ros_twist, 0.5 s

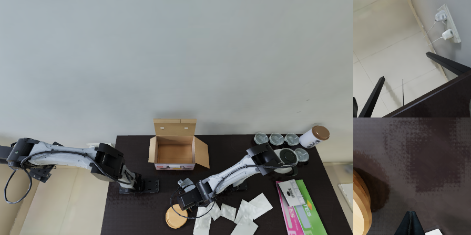R -84 -34 38, -10 17 -98, 58 -79 -19, 0. L 65 543 254, 21 20 -96, 89 -45 10, 98. Camera -162 47 1001, 50 -2 -86, -3 -100 1

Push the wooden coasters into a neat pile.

right_twist: {linear: {x: -0.009, y: 0.017, z: -0.011}, angular: {x: 0.00, y: 0.00, z: -0.01}}
right_gripper: {position: 0.000}
left_twist: {linear: {x: 0.000, y: 0.000, z: 0.000}, angular: {x: 0.00, y: 0.00, z: 0.00}}
left_gripper: {position: 0.098}
